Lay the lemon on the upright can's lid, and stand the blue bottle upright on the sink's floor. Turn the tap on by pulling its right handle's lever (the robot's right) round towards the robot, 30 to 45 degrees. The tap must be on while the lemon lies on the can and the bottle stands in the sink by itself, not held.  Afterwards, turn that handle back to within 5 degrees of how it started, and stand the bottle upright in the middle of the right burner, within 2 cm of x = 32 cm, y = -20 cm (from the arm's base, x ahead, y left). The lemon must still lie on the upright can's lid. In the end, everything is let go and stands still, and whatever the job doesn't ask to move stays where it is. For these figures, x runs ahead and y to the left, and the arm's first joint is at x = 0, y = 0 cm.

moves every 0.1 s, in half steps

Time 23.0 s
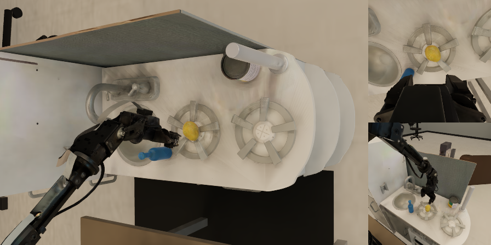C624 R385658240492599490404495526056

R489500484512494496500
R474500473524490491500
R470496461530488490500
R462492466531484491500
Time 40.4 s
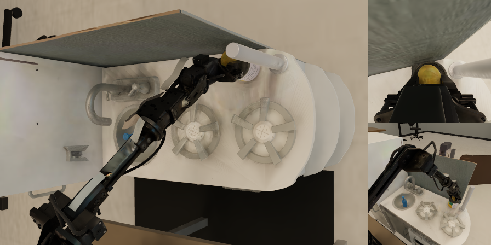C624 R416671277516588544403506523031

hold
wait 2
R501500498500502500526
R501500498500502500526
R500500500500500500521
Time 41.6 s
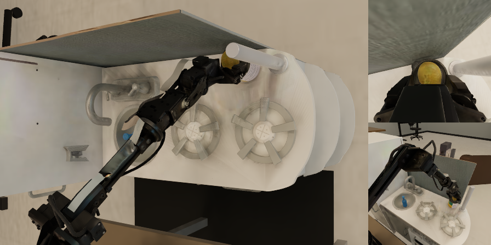C624 R415670275516589543403506523055

R461454472505492496500
R441464478511484493500
R427480474511478493500
R446488486505484496500
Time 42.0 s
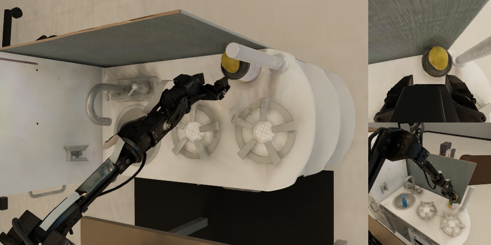C624 R408665268516586549402508519055

R442490491505482496500
R432492485510478495500
R425494478510476495500
R418496481510470495500
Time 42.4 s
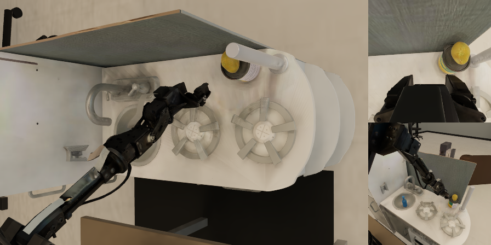C624 R399665265513582555401510510055

R415496486513468494500
R428498487511474497500
R427500489512472500500
R422500490513466501500
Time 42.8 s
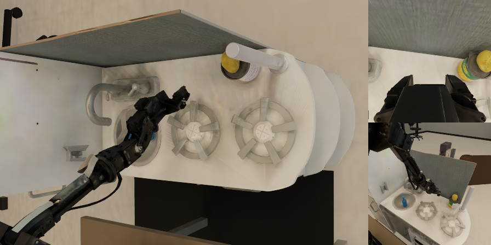C624 R385665263502576565402513488055

R442500491508476502500
R442500495510476503500
R430502495513468506500
R423508493512462507500
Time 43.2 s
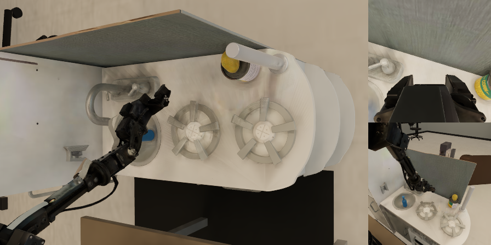C624 R375663263490569572404513474055

R423510493512462507500
R425516492511464509500
R429514494509464508500
R432514496511464509500
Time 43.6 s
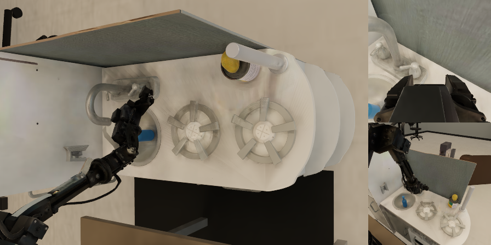C624 R360665262465560572415512449055

R433512499512464512500
R441514513506476509500
R449518523502486504500
R452514522502490501500
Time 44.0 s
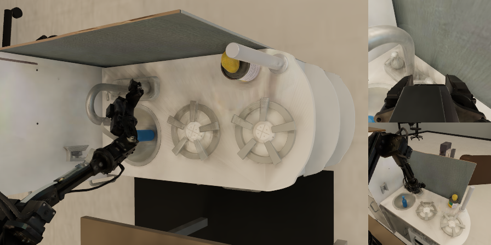C624 R350667266452553570422511438055

R466512510500492500500
R480518502
R491526499
R494528499
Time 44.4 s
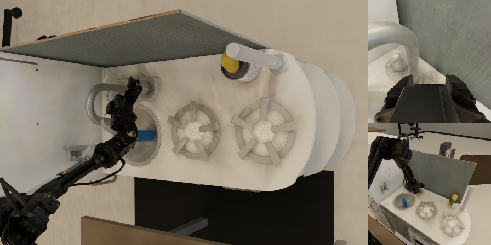C624 R348671267450554568424510436055

R492524498
R494518499
R492516498
R491516499
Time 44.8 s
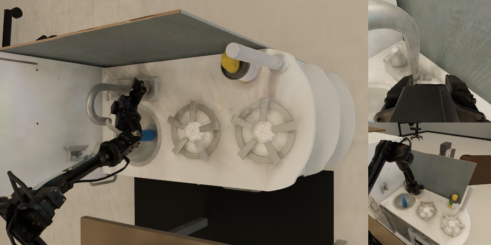C624 R348674267450555567424510436055

R493516500
R493510500
R491504499
R493500500
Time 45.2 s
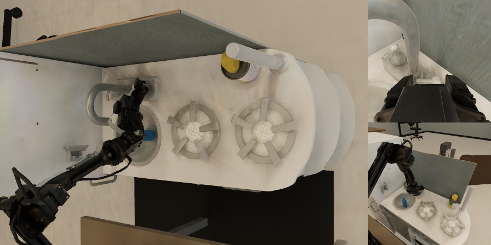C624 R347676267450555567424510436055

R494500499
R494500499
R493498500
R494500499
hold
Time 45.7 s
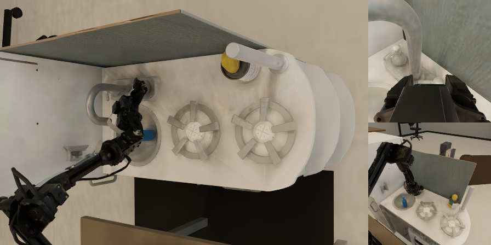C624 R347676267450555567424510435055

hold
hold
hold
R500500500500500500479
R500500500500500500479
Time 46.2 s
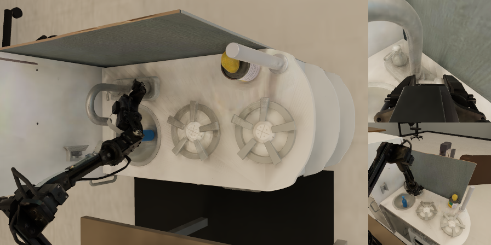C624 R347676268450555567424510436044

R500500500500500500487
R498500499500498500494
R501502498500500500494
R500500500500500500494
R499500497500484500504
R500500496500468500500
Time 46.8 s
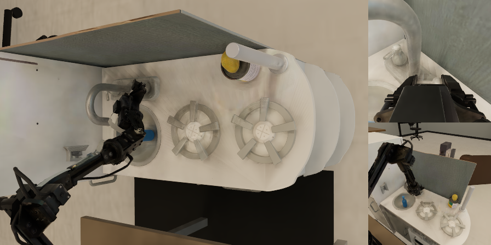C624 R347676267446554564428510431041

R507500497500464500500
R507498497500464500500
R506500494500464500500
R508500495500464500500
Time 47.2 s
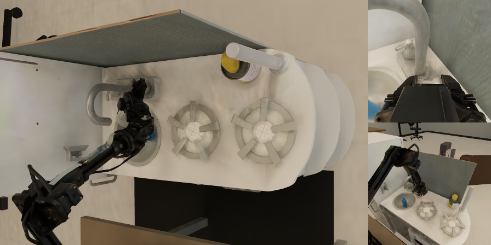C624 R347676267431555547449510414041

R508500495500464500500
R507498497502464501500
R506500494502464501500
R508500495502464501500
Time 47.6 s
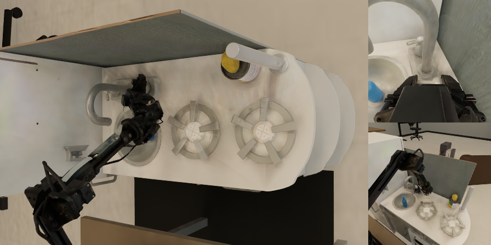C624 R348676266422555531470510405041

R507500497500476500500
R503498499500492500500
hold
R502500497
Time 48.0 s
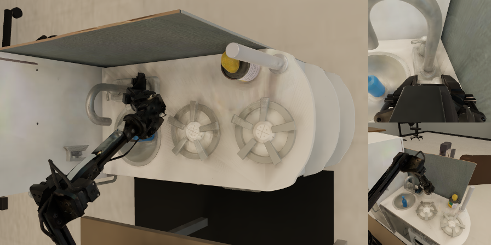C624 R348676266419554523479510403041

hold
hold
hold
hold
R499498502500516500500
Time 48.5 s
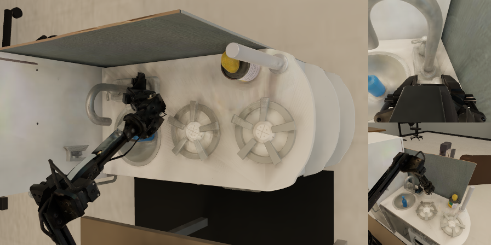C624 R348676266419554523479510403041

R500498504502532501500
R499502502498538499500
R497500501498538499500
R497500501497540498500
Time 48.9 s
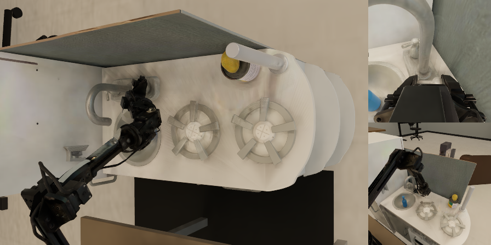C624 R348676266425552540459510410041

R496500502497538498500
R498500503498538496500
R498502503497538498500
R498500503497540498500
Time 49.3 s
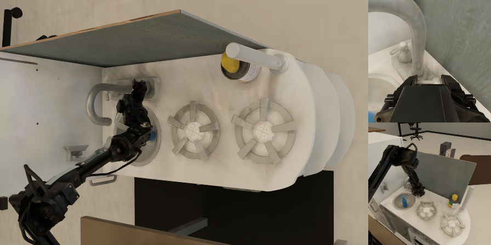C624 R347676267440552561434510426041

R500500504497540498500
R498500503497524498500
R499500502497508498500
hold
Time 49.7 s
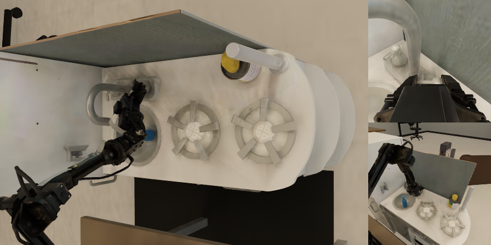C624 R347676268448553568425510435041

hold
R502502501497504498516
R502500501498504499516
R502500501498502499511
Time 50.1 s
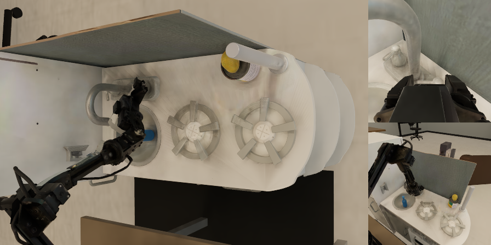C624 R347676268449553568424510435054

hold
hold
hold
hold
R502478497
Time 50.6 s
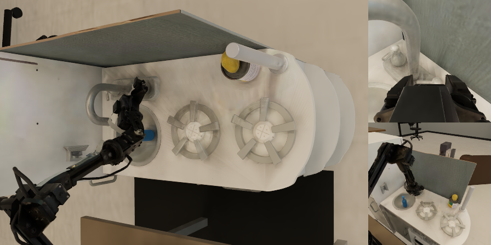C624 R347675268450554568424510436055

R504452493
R519458472499504502500
R534478451
R530494458497504501500
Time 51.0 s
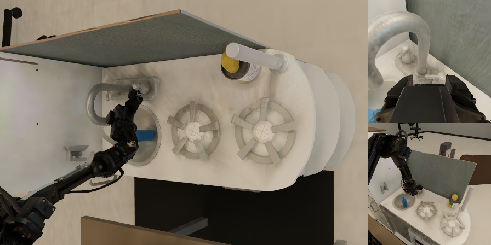C624 R349670260450557566424509435055

R522496455493516500500
R519496441490526501500
R506498455492516502500
R499498455493516500500
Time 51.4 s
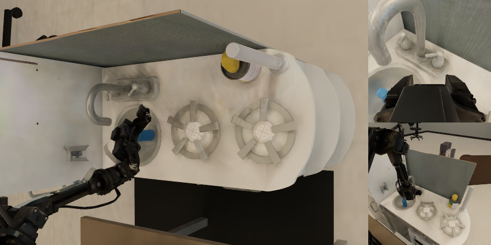C624 R354670251462561569414505449055

R491500441490522501500
R487502448490512501500
R468502460493506500500
R463504461494508499500
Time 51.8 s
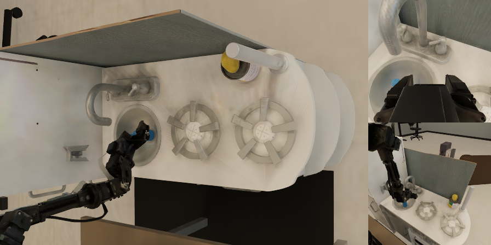C624 R352671242471566569408501461055

R458506458494504499500
R462506466496502500500
R473502479
R476502486498498499500
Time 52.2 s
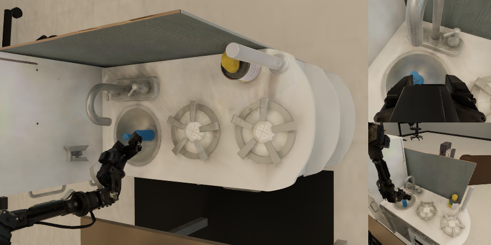C624 R346672237473569567407500463055

R479504488
R481504489
R483502490498500499500
R485504491
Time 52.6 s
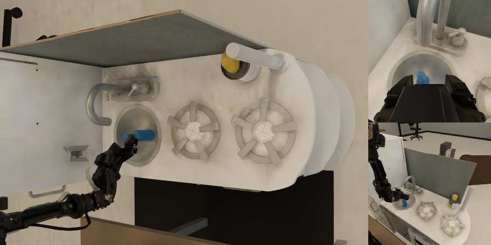C624 R344672236474569568407500464055

R485504491
R485506491
R488506493
R494504494
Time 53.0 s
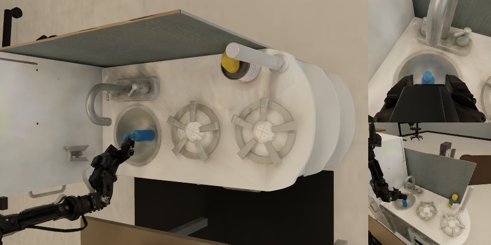C624 R341672234474569567407500464055

hold
hold
hold
R498522508
R499546513
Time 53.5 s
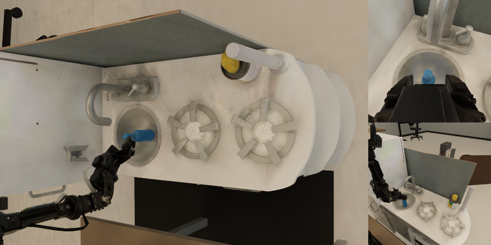C624 R340674234474570567407500464055

R499562513
R499558513
R498550511
R499542509
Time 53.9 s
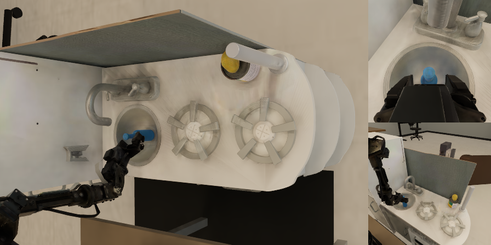C624 R339684237474570566407501463055

R501528505
R500522504
R497520505
R499520506
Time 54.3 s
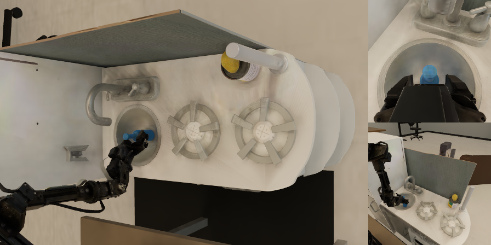C624 R339689237474571566407501463055

R500518504
R500516504
R499516506
R500516504
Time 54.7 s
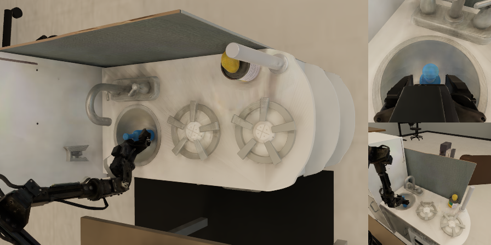C624 R338691238474571566407501463055

R501510503500500500460
R502506501500500500460
R501502503499500502460
R502502501499500502471
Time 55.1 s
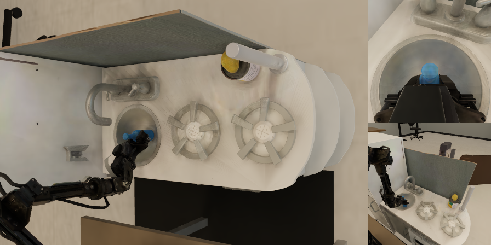C624 R338692238474571566407501463030

R502502501500500500471
R502502501500500500471
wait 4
R504474500
R504446500
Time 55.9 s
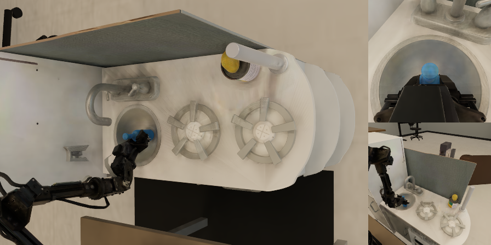C624 R338691238474571566407501463030

R510412503502504501490
R509386508
R539390509503512502490
R564404511506520501490
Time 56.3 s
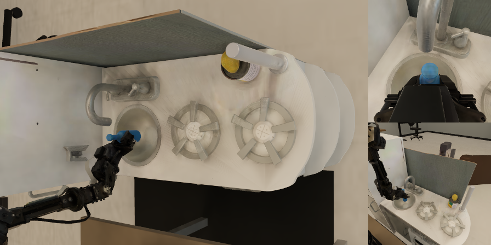C624 R343672239477570567405500468030

R581440509504526500490
R581470509502526501490
R583486506500526500490
R581492505500528500490
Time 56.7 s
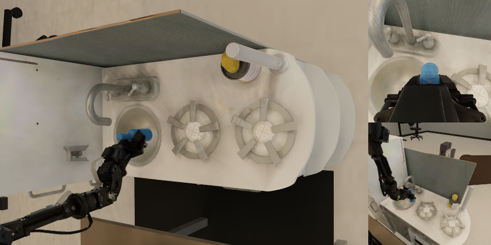C624 R356667240487570570402500481030

R581494505502528501490
R580494504503528499490
R582494503503528499490
R582494503502530501490
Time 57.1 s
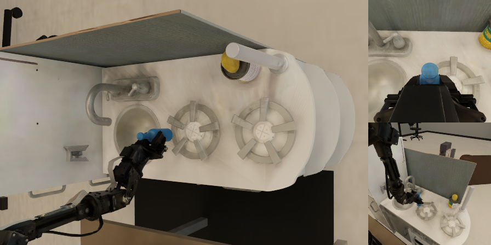C624 R373668240501571570400501501030

R582494503502530501490
R581494502503528499490
R581494505503528499490
R582496503500528500490
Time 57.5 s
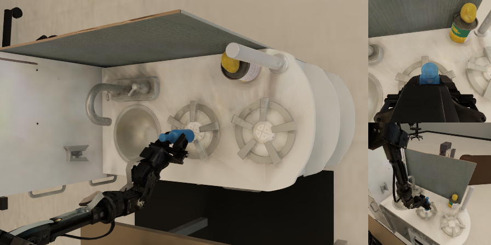C624 R388668240514571569402501519030

R582496503500526500490
R582496503503526499490
R583498501503528499490
R582498500500526500490
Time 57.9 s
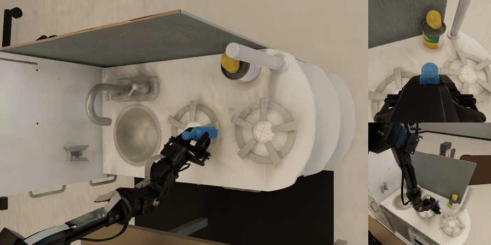C624 R401666242524569568406501533030

R582498500500524500490
R582500500500524500490
R580504499500522500490
R569506498500518500490
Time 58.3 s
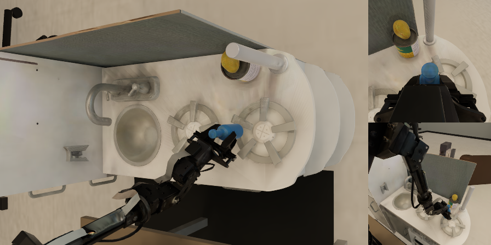C624 R418666243535569563412501548030

R559508496499516502490
R547508496499514502490
R529504499500508500490
R514512499
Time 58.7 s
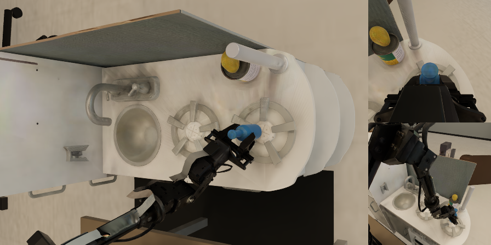C624 R426668243540569561416501554030

R505520499
R503522499
R503518499
R503514502
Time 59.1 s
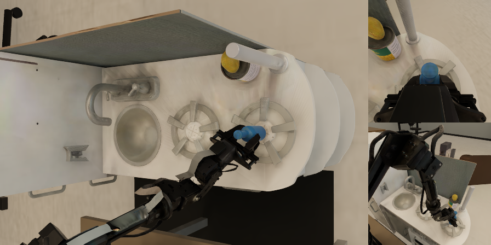C624 R426672242539571559416501554030

R504512500500502500490
R504512500
R503510502
R502504501
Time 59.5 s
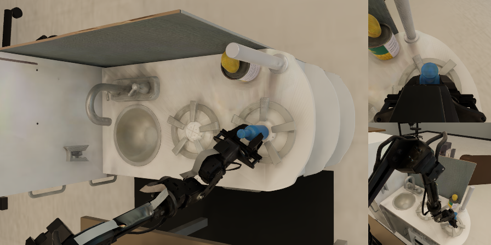C624 R427674243539571559416501554030

hold
hold
hold
R500500500500502500527
R500500500501502498527
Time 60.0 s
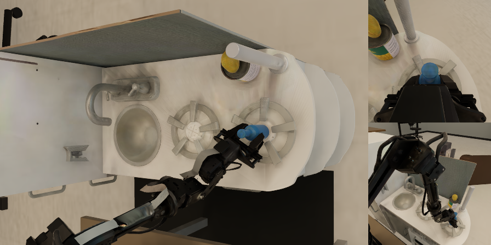C624 R427674243539571559416501554042

R497502501500500500522
R499498502502500501505
hold
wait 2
R490482489
